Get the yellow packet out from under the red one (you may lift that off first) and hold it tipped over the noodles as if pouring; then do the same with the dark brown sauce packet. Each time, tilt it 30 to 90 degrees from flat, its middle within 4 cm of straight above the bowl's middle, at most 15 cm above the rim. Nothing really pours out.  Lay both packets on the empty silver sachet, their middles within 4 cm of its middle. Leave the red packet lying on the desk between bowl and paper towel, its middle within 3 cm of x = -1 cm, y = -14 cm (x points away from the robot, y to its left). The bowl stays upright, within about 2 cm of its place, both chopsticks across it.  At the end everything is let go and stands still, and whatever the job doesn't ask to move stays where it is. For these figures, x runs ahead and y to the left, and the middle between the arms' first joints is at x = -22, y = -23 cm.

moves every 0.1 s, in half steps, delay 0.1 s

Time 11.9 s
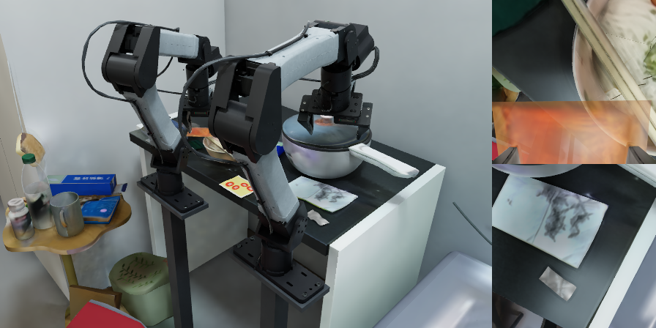C529 R548601471515590540596497472098 L466630534498599516600502496055

R448532530502466502500 L453492572504532498500
R459522521502474502500 L468494553504530498500
R458524523502470502500 L468494551504532498500
R450532530504466502500 L460492559504530498500
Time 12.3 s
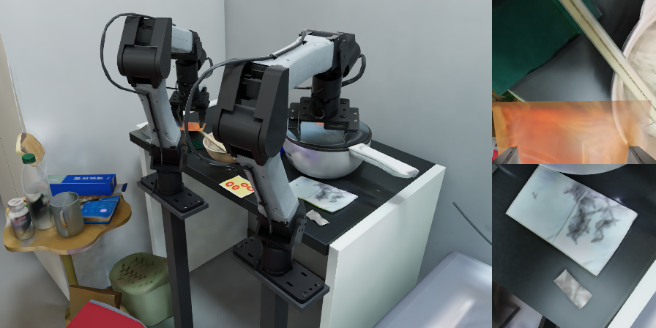C529 R542606475508591541599497485098 L459630543500599515599502487056

R446534528502464502500 L459492563506528498500
R442538528500462504500 L466492553506526498500
R436542533502458504500 L473492544506526496500
R446538526500464504500 L481494536506520498500
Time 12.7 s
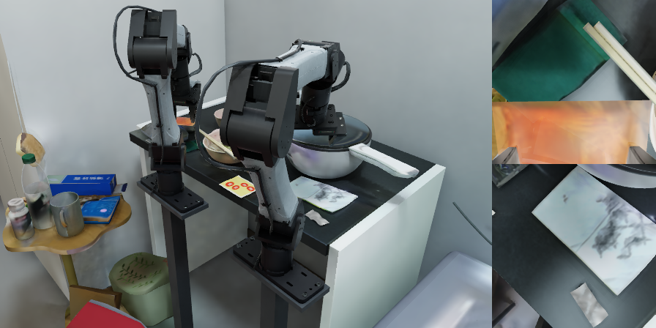C529 R534612479501591542600497503098 L452629551502599514598502479056

R444542524498464504500 L490496525506516498500
R440544531500460504500 L497496516506510498500
R446540526498464504500 L499496512506508498500
R442542524496464504500 L499496512506504498500
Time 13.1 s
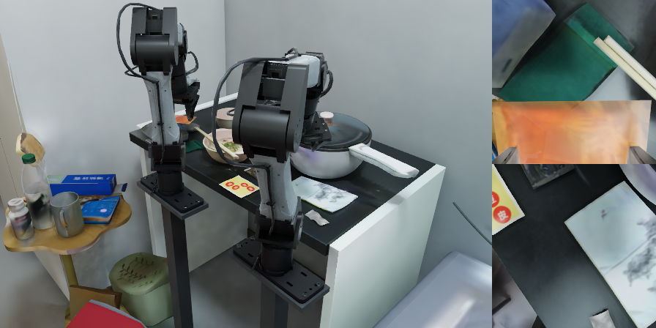C529 R526619484493591541598498522098 L451629554503599514596501473056

R436544529500460504500 L499496512506504498500
R442542524498464504500 L499496510506504498500
R439544521496464504500 L499498508
R438544525498462504500 L498498504
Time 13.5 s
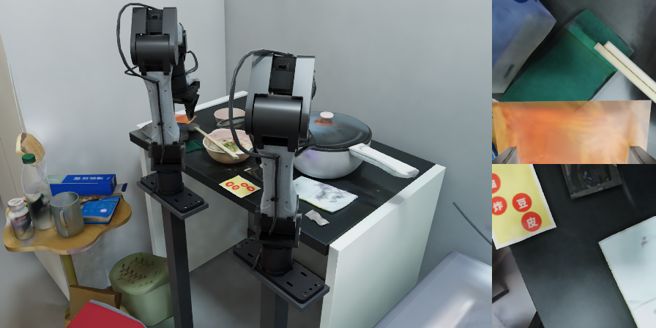C529 R518625488485591538592499539098 L451629555503599516596501472056

R442544522498464506500
R447540518498468506500
R453532516498472504500
R457526513498474504500
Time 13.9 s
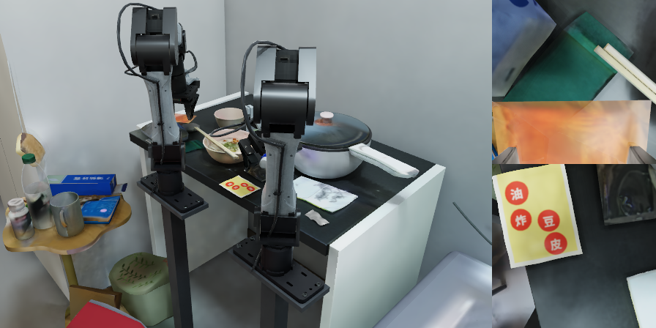C529 R510632493479592534585500553098 L451629555504599516596501471056

R463524511498478504500
R469518510500482504500
R473512510502484506500
R475512510502486506500
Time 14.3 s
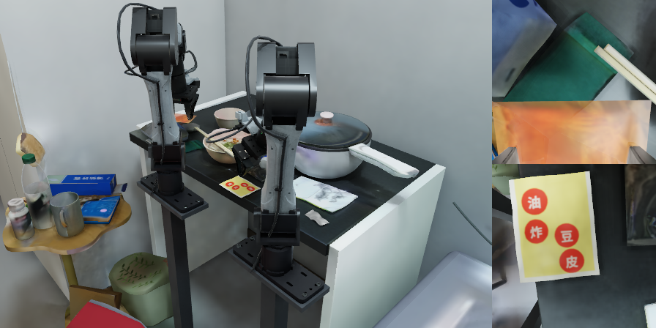C529 R506636494476592531580501560098 L451629555504599516596501471056

R475512508500486504500
R472514506498486504500
R474512506500486504500
R479506508502490504500
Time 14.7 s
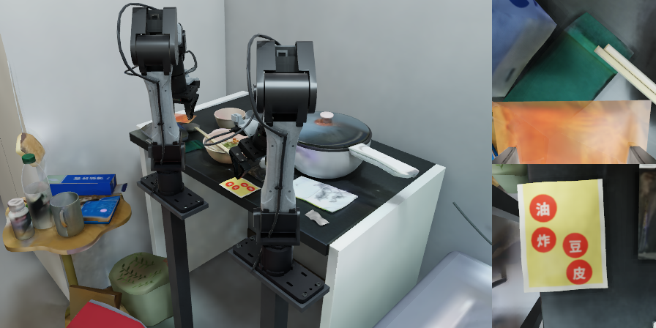C529 R503638495474592529577502564098 L451629555504599516596501471056

R484502507502492504500
R486502505500494504500
R488502505500494504500
R488500505502494504500
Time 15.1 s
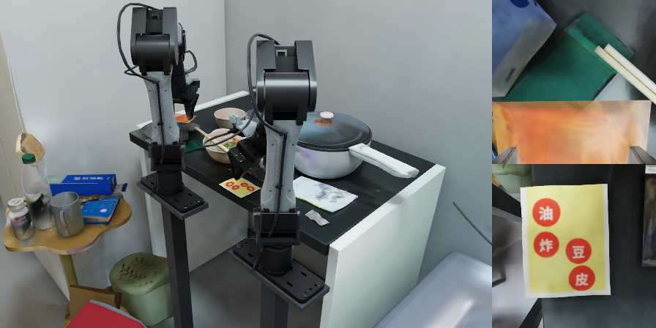C529 R503638495474592529576502565098 L451629555504599516596501471056

R488498505502494504500
R490498505502494504500
R492498503
R496498502
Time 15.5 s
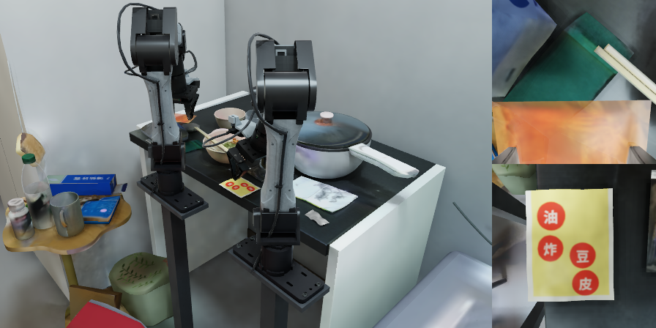C529 R501639496472592528575502567098 L451628555504599516596501471056

R498496502
hold
hold
hold
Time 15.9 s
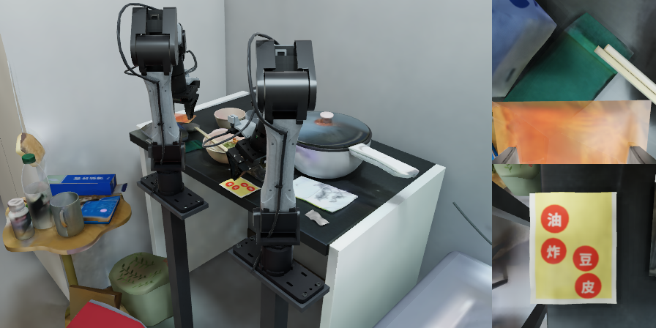C529 R501639496471591528574503567098 L451628555504599517596501471056

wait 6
R493510511
R485520517
R476538522498504500490
R475548520494506500490
R485542509492508499495
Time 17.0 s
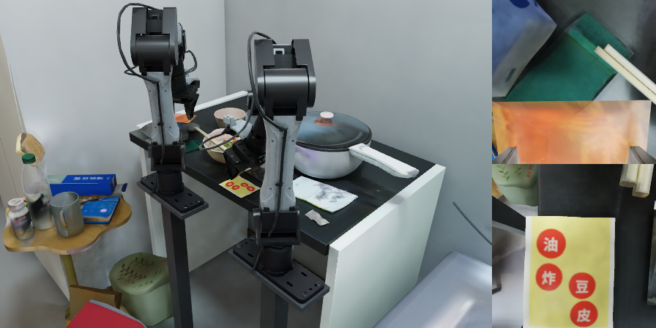C529 R497641500469590531572500569091 L451628555504599517596501471056

R492542501490510499500
R494538502494508496500
R496542500492508497500
R502536494492508497500
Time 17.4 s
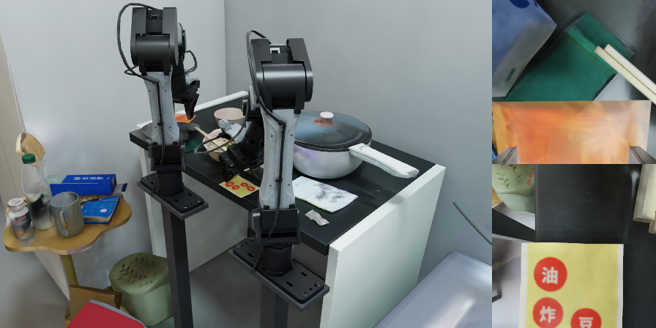C529 R494645503469590531572501569089 L451628555504599517596501471056

R507536489492508497500
R507534487492508497500
R509540481490506495500
R508536479490506495500
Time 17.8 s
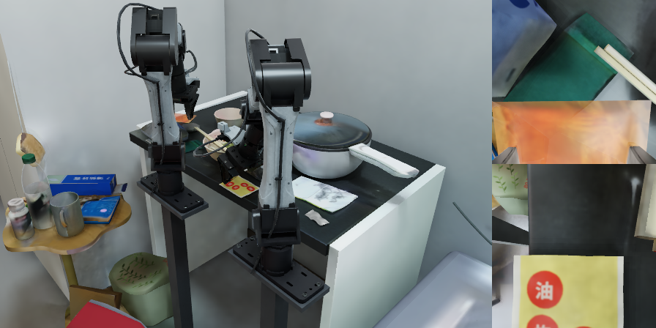C529 R493647505469589532573501569089 L451628555504599517596501471056

R509536481492506495500
R509538483492506495500
R510540479490506495500
R510536479490506497500
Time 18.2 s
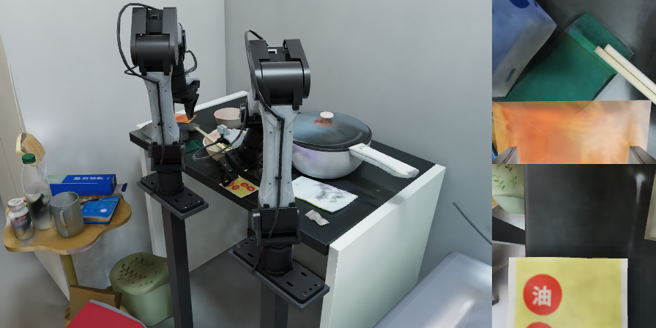C529 R493650505469590532573501569089 L451628555504599517596501471056

R508528479492506497500
R509524481492506497500
R510522479492506497500
R509522481492506497500
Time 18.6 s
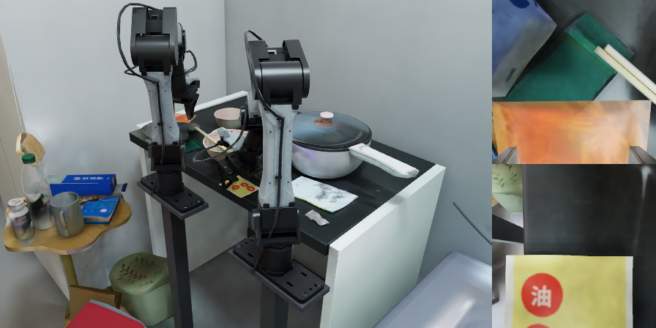C529 R493651505469590531573501569089 L451628555504599517596501471056

R509522481492506497500
R509516487494506496500
R505512492496504496500
R504506496
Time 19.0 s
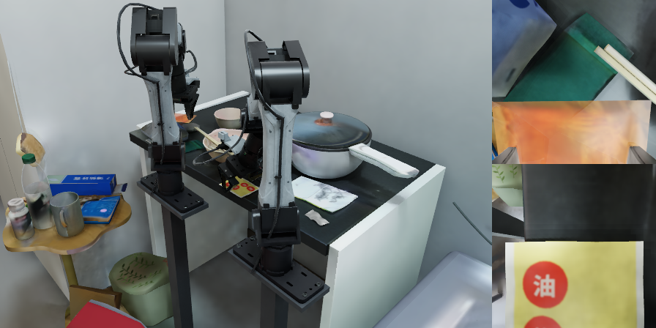C529 R494653503471591529574502567089 L451628555504599517596501471056

R502504498
hold
hold
R500502498498500500495
R500502498498500500495
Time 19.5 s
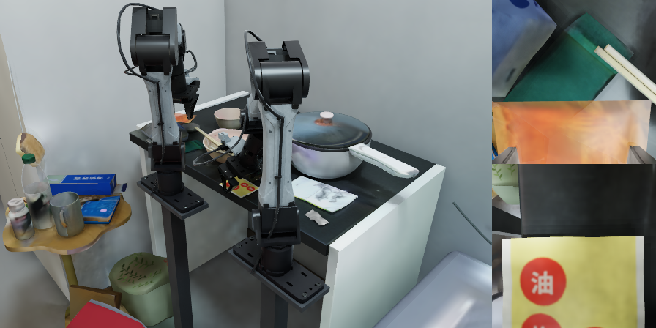C529 R494653502472591529575502566088 L451628555504599517596501471056

R500500498498500500490
R498500498498500502490
R498500498498500502490
R498500498498500502490
